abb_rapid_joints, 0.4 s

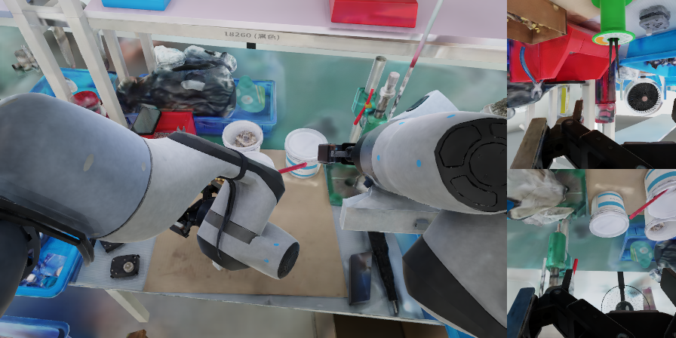R joints 41 -46 -21 -157 -56 144 60, 442 -182 385, 68 -1 -73, 1 100 0, 88. L joints -12 15 -30 -138 83 102 -151, 483 179 166, 60 71 -37, -76 65 0, 87. Camera 53 -11 811, 63 2 -77, 3 -100 0
T_ROB_R: MoveAbsJ [40.8,-46.1,-21.0,-157.3,-56.4,143.8,59.8], vmax, fine, tool0;
T_ROB_R: g_MoveTo 88.0;
T_ROB_L: MoveAbsJ [-12.5,15.4,-29.6,-138.2,82.9,101.7,-151.0], vmax, fine, tool0;
T_ROB_L: g_MoveTo 87.4;

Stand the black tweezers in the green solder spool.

T_ROB_L: MoveAbsJ [-12.3,14.9,-29.8,-138.3,82.6,101.7,-150.7], vmax, fine, tool0;
T_ROB_L: g_MoveTo 87.8;
